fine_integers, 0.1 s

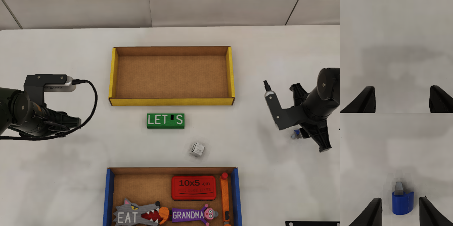R 291 -305 67, -2 0 -100, 96 27 -1, 30. L 270 269 128, 18 0 -98, -1 -100 0, 47. Camera -9 -11 857, 40 2 -92, 0 -100 -2
29135,-30520,6656,-18932,-24903,114,2963,26986,26919,12757,31256,-117,2848,4699

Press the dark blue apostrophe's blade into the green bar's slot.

29044,-30519,4161,-19362,-24568,112,2956,26987,26907,12762,31250,-110,2847,4752
